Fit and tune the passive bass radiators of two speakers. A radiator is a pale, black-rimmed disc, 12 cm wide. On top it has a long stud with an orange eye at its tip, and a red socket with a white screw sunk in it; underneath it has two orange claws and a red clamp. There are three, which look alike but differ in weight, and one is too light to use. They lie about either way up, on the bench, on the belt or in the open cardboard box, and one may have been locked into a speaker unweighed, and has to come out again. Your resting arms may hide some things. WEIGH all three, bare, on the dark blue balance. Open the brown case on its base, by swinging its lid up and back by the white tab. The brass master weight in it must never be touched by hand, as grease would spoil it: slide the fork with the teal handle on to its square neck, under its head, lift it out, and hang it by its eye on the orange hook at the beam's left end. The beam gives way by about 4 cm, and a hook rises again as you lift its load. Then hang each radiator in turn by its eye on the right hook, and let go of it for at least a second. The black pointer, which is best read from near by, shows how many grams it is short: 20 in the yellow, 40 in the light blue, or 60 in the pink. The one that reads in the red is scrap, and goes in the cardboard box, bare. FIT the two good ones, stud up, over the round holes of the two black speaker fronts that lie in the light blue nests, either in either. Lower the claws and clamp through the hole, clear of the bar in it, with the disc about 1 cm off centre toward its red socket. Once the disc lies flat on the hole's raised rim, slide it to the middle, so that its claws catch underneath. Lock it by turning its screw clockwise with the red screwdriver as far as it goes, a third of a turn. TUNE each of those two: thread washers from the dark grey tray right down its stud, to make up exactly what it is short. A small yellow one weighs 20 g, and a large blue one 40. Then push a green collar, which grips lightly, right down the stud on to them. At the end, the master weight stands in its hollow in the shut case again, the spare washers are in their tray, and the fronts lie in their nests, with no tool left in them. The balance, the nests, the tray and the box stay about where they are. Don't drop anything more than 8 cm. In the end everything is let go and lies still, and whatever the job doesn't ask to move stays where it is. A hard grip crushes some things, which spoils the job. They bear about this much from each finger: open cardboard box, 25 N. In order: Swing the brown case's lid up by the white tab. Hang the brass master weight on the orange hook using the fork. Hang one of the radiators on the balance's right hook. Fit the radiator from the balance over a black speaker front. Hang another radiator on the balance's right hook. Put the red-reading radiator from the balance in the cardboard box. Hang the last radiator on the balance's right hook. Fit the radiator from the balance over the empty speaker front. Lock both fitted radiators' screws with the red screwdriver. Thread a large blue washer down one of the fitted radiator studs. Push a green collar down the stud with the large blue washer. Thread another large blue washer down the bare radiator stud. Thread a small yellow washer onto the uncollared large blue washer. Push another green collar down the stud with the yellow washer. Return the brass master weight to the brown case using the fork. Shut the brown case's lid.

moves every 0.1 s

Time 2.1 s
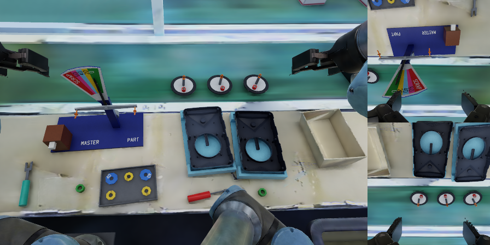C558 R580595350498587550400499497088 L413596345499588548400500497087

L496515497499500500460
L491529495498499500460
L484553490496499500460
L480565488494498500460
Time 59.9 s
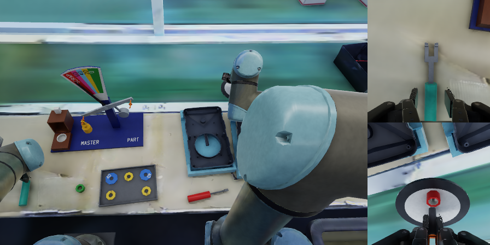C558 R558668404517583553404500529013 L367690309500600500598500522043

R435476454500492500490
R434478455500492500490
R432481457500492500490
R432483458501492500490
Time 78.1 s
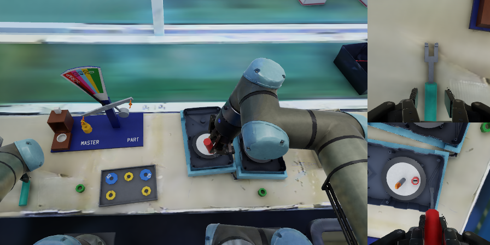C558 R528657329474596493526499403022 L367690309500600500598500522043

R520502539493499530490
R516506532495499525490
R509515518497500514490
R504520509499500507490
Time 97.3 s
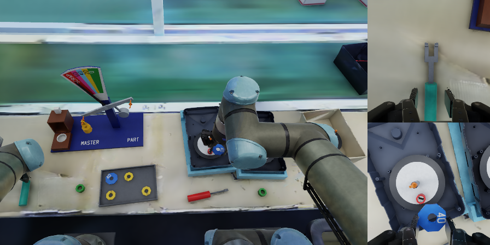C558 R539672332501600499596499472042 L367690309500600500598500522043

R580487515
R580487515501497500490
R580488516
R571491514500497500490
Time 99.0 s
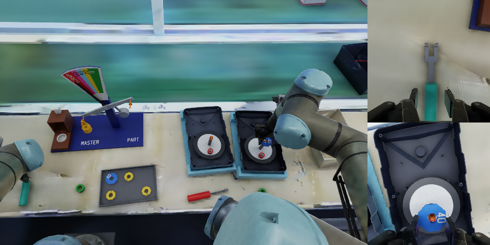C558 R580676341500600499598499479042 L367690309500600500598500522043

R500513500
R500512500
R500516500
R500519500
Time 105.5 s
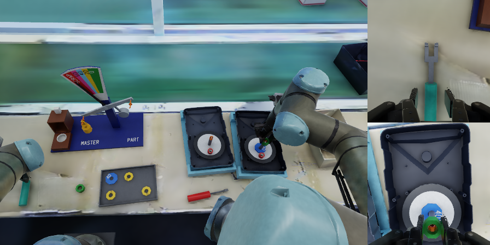C558 R581677344500600500599500490027 L367690309500600500598500522043

R500518500
R498522500
R497524500
R497521500
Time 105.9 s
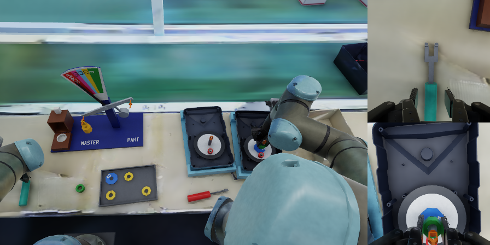C558 R580685344501600500599499490027 L367690309500600500598500522043

R499515500
R500508500
R500505500
R499502499
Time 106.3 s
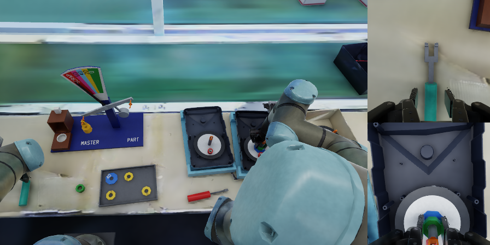C558 R580688344501600500599499490027 L367690309500600500598500522043

R499502500
R500501500500500500516
R500501500500500500516
R500501500500500500516
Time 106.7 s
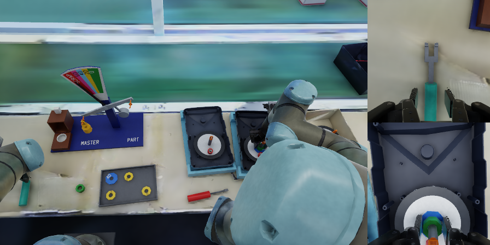C558 R580688344500600500599500490038 L367690309500600500598500522043

R500501500500500500510
hold
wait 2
R500484500
R500469500
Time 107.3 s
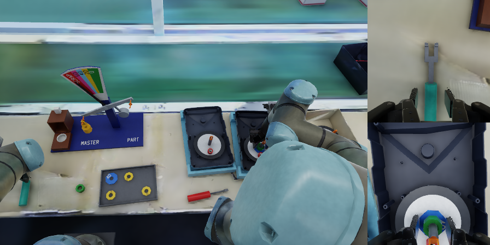C558 R580686344500600499599500490043 L367690309500600500598500522043

R497443500501497500512
R494432500501493500512
R465453495501487500511
R439486490500484500500
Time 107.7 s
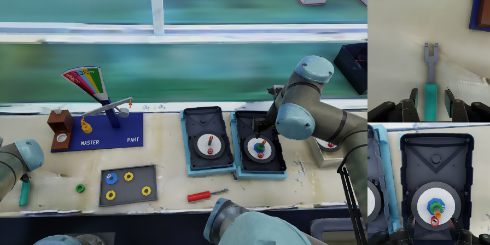C558 R573668343500600500600500500054 L367690309500600500598500522043

R418513484500482500500
R419513485500482500500
R418514484500482500500
R418514485500482500500
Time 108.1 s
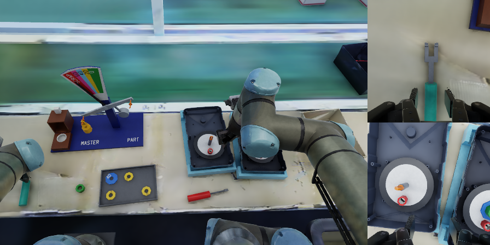C558 R544673336500600500597500522054 L367690309500600500598500522043

R418515484500483500500
R419514485500483500500
R418514484500482500500
R418513486500482500500
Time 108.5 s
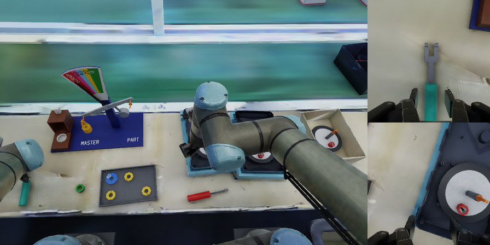C558 R515678330500600500590500543054 L367690309500600500598500522043

R418514485500482500500
R418514485500483500500
R418514485500482500500
R417514485500482500500
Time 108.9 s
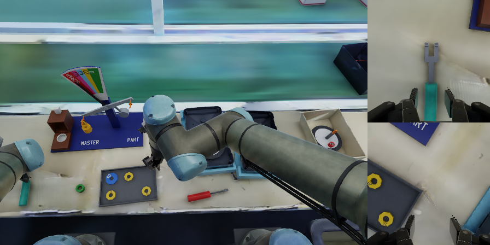C558 R486683323501600500578500562054 L367690309500600500598500522043

R417514485500482500500
R418514485500482500500
R421513485500483500500
R424513486500483500500
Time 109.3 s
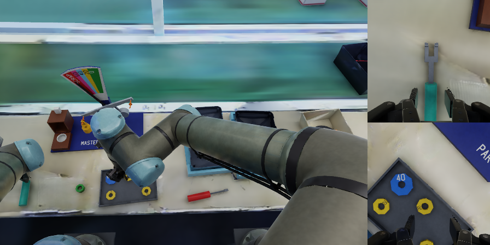C558 R457688317501600500563500578054 L367690309500600500598500522043

R438511488500487501500
R453509491500490500500
R476504495500495500500
R489501498
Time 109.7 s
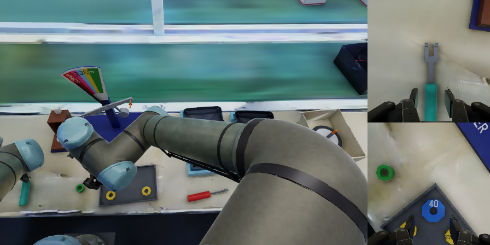C558 R442691313501600500554500584054 L367690309500600500598500522043

hold
hold
R500508501
R500516501
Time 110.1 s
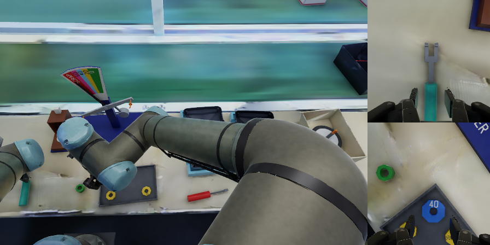C558 R442692314501600500554500584054 L367690309500600500598500522043

R500522500
R501520500
R501515500
R501511500
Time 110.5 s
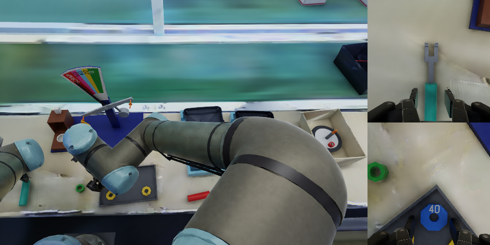C558 R442699314501600500553500584054 L367690309500600500598500522043

R500505500500501500460
R500502500500501500460
R500500500500500500460
R500500500500500500460
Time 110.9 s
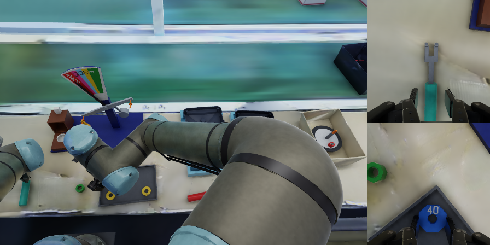C558 R442700314501600500554500584041 L367690309500600500598500522043

R500500500500500500460
R500500500500500500460
R504487502500501500490
R509475503500503500490
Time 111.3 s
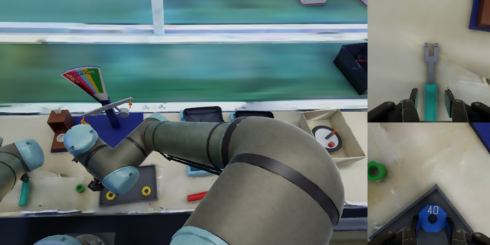C558 R442699313501600500554500584041 L367690309500600500598500522043

R532468511500511500490
R552471517500517500490
R570476522500522500490
R571476523501523500490
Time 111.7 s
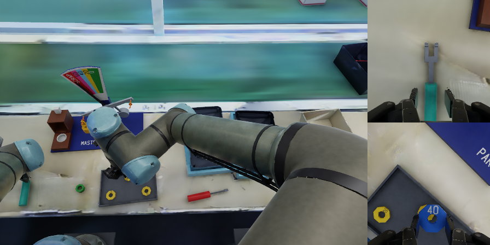C558 R461688320501600499570500571041 L367690309500600500598500522043

R573477523501523500490
R573477524500523500490
R574477523500523500490
R573477523500524501490
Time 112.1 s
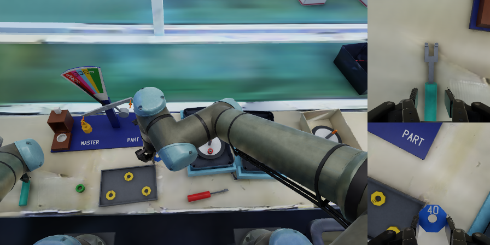C558 R487680329501600499588499548041 L367690309500600500598500522043

R573477522500524500490
R573478523500523500490
R573478523500523500490
R573478523501523500490
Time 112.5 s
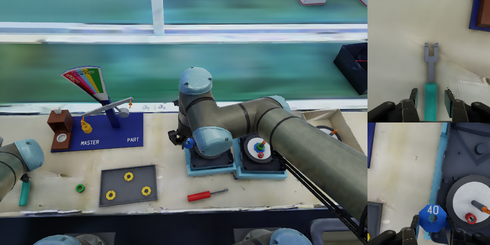C558 R513672338501600499598500521041 L367690309500600500598500522043

R565482520500521500490
R556487517500518500490
R534502511500511500490
R517514507501505500490
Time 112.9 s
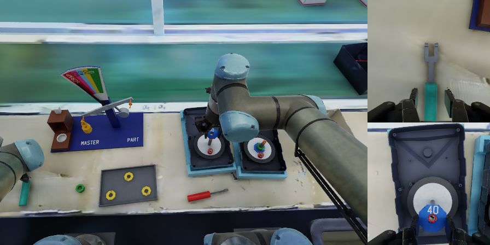C558 R531668344501600499600499502041 L367690309500600500598500522043

R503515502
R502507500
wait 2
R500503500
R501507500
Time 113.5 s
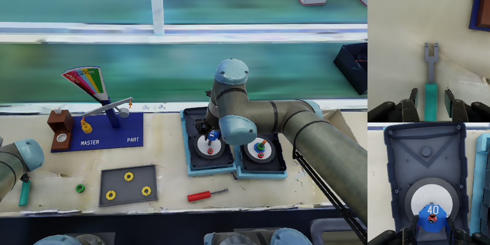C558 R531673345501600500600500501041 L367690309500600500598500522043

R501511500
R501513500
R500514500
R500515500
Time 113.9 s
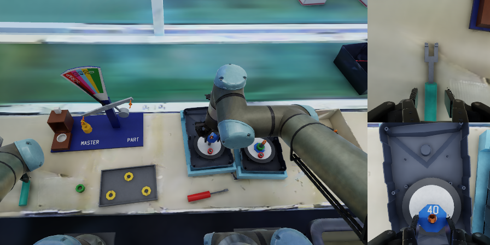C558 R531677345501600500600500501041 L367690309500600500598500522043

R500517500
R500519500
R500523500
R500525500
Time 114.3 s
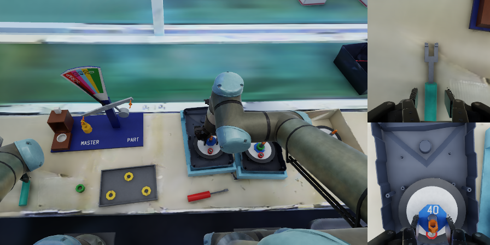C558 R531683345500600500600500501041 L367690309500600500598500522043

R500521500
R500515500
R500507500500500500516
R500503500500500500516
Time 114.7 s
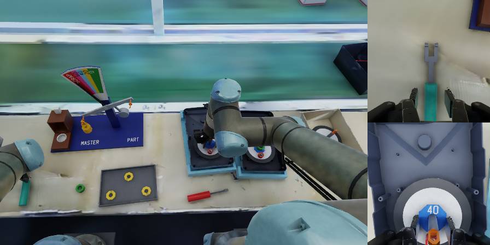C558 R531689345501600500600499501041 L367690309500600500598500522043

R500500500500500500516
R500500500500500500511
hold
hold
R500487500
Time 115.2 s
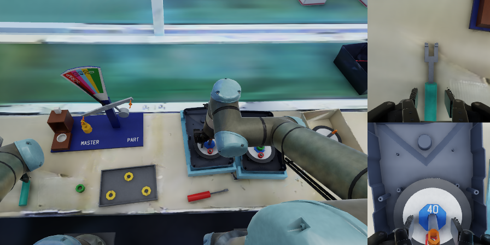C558 R531689345501600500600499501057 L367690309500600500598500522043

R500473500
R500457489501499500487
R500453477501498500487
R485472460501496500487
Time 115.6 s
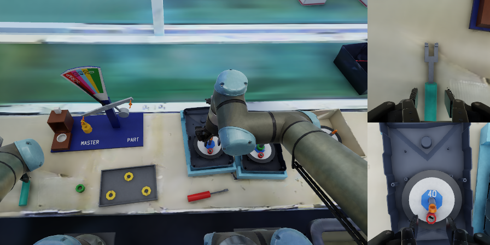C558 R531676339500600500600500503044 L367690309500600500598500522043

R470494451500495500500
R448514454500494500500
R439516464500494500500
R432519470500494500500
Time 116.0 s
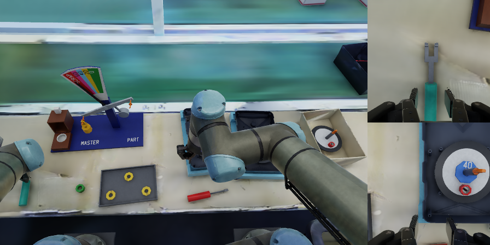C558 R514679324501600500599499510044 L367690309500600500598500522043

R432519469500495500500
R432518470500495500500
R431518471500495500500
R436517472500494500500
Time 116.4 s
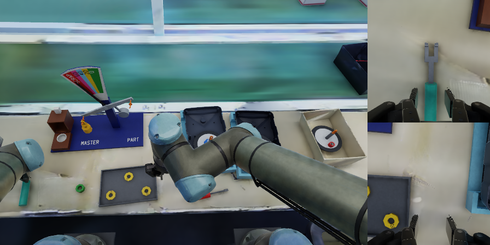C558 R490686312501600500599499517044 L367690309500600500598500522043

R439517473500495500500
R452513479500496500500
R462510485
R481504493
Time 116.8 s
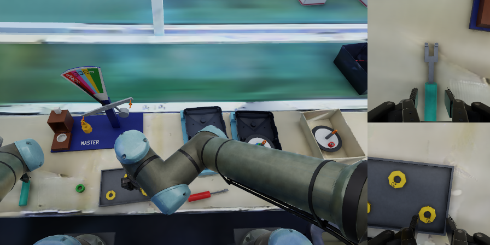C558 R474690304501600500598499521044 L367690309500600500598500522043

R491502497
hold
hold
R499508500500498501500
R499517500500496501500
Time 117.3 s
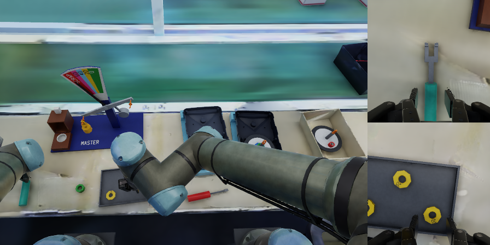C558 R473692304500600500598500522044 L367690309500600500598500522043

R500523499500497500500
R500521500
R500515500
R500511500
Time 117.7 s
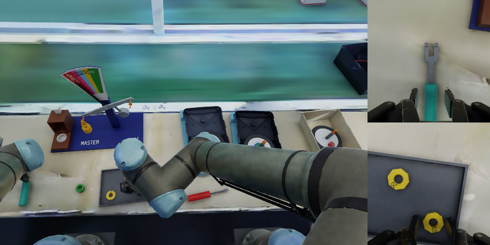C558 R473698304500600500597500524044 L367690309500600500598500522043

R500505499500500500460
R500502499500500500460
R500499499500500500460
R500499500500499500468
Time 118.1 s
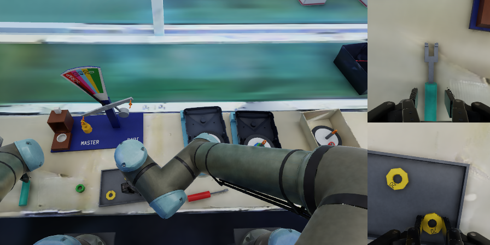C558 R473699304501600500597499524032 L367690309500600500598500522043

R500500500500499500468
R500500500500500500468
hold
hold
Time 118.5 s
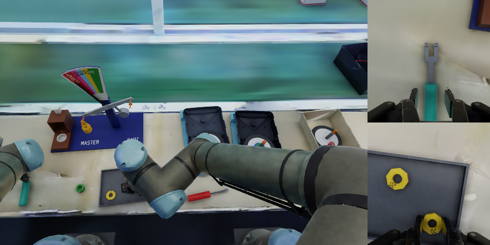C558 R473699304500600500597499523032 L367690309500600500598500522043

hold
R503488502
R506476504
R523467517500502500490
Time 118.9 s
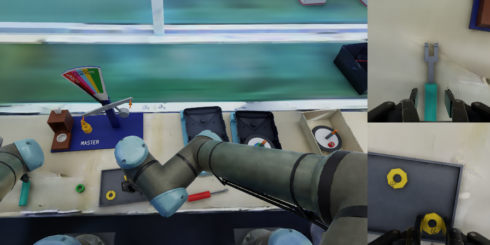C558 R475694305501600500597499524032 L367690309500600500598500522043

R538469528500504500490
R554472538500507501490
R557473539500507501490
R558474540500507500490
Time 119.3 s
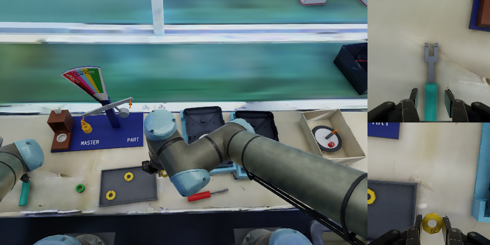C558 R492684318500600500599500516032 L367690309500600500598500522043

R558474540500506500490
R558474540501507500490
R558473541501507500490
R557473540500507500490
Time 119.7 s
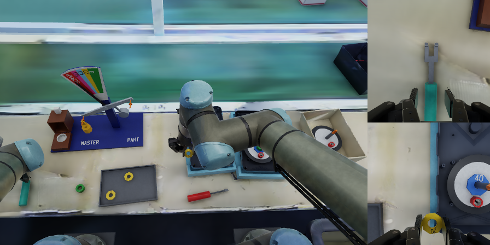C558 R513675333500600500600500508032 L367690309500600500598500522043

R558473541500506500490
R551479535500505500490
R543485530501505500490
R525502518500503500490
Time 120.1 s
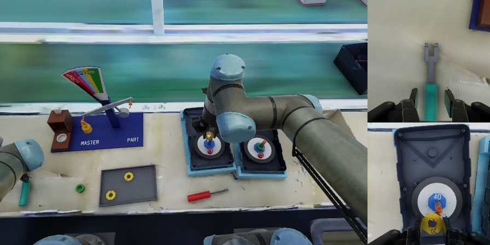C558 R529668345500600500600500502032 L367690309500600500598500522043

R513514510
R502515502
R501507500
hold
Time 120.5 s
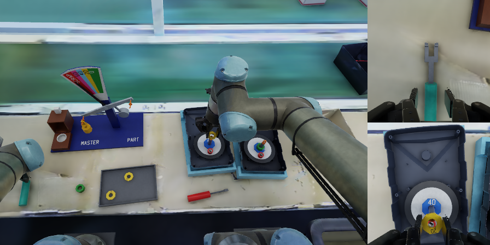C558 R531672347500600500600500501032 L367690309500600500598500522043

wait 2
R500503501
R500507501501501500490
R500511501
R500513500
R500514500
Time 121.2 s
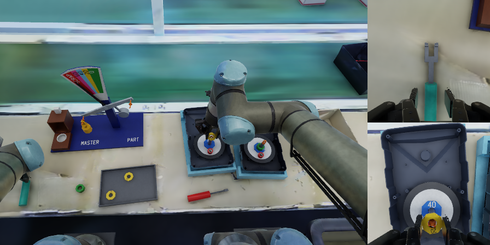C558 R531676347500600501600500501032 L367690309500600500598500522043

R500514500
R500516500
R501517500
R501521499
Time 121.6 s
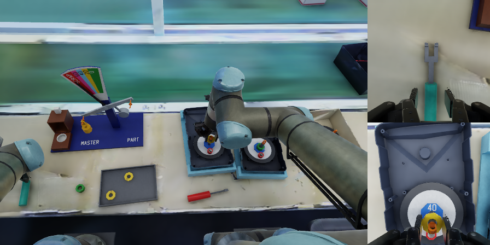C558 R531681347500600501600500501032 L367690309500600500598500522043

R501523500
R500520500
R500515500
R500507500500500500514
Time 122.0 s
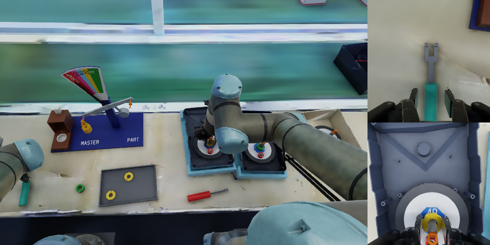C558 R531687347500600501600500500032 L367690309500600500598500522043

R500503500500500500514
R500500500500500500514
R500500500500500500510
hold
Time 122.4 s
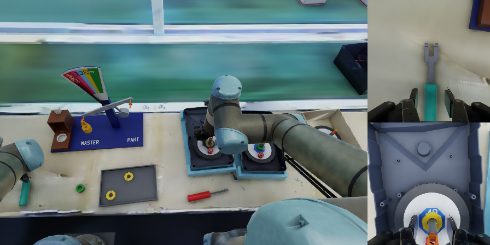C558 R531688347500600501600500500046 L367690309500600500598500522043

hold
R500485500 L495487500
R500470500 L489474500
R497445500500497500500 L480451500
R494434499500494500500 L475440500
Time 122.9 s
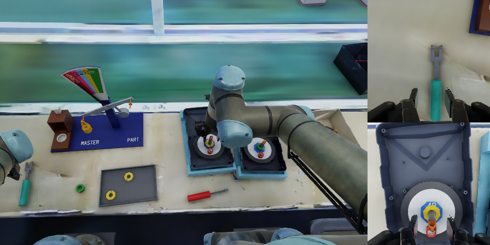C558 R531676347500600500600500502046 L362679309500600500598500522043

R467456491500487500500 L472431500
R442489482500483500500 L473432500
R422515475500480500500 L478446500
R422516475500481500500 L483458500
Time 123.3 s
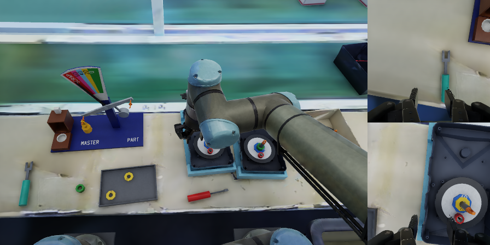C558 R511671340500600500597500523046 L353657308500600500598500522043

R422516476500482500500 L492480500
R422516476500482500500 L496491500
R422516476500482500500
R422516475500481500500
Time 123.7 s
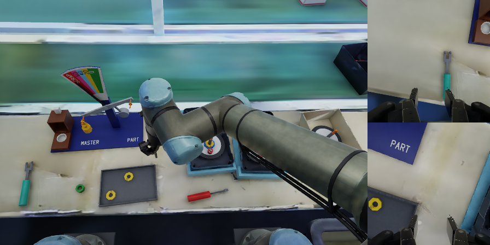C558 R484676330500600500590500544046 L352653308500600500598500522043

R422516476500481500500
R422517475500481500500
R422516476500482500500
R422517475500482500500
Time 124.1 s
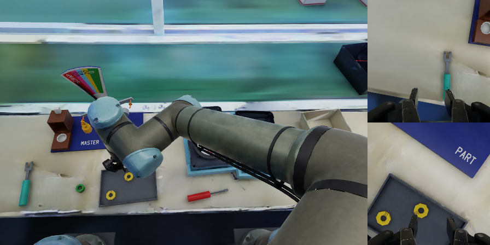C558 R460682322500600500579500561046 L352653308500600500598500522043

R422516475500481500500
R422517475500481500500
R425516476500482500500
R428516477500483500500
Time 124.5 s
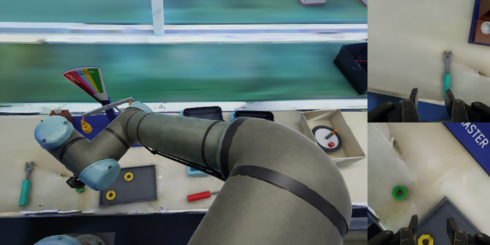C558 R429688311500600500561500579046 L352654308500600500598500522043

R443513481500486500500
R456510485500489500500
R479505492500495500500
R490502496
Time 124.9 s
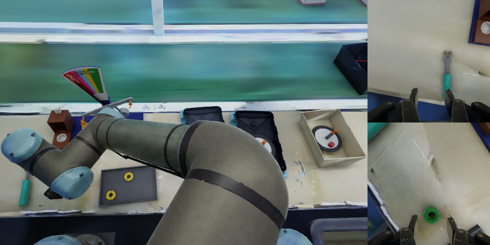C558 R415691306500600500551500586046 L352654308500600500598500522043

hold
hold
R500500500500493500500
R499501500500487500500
R499501500500478500500
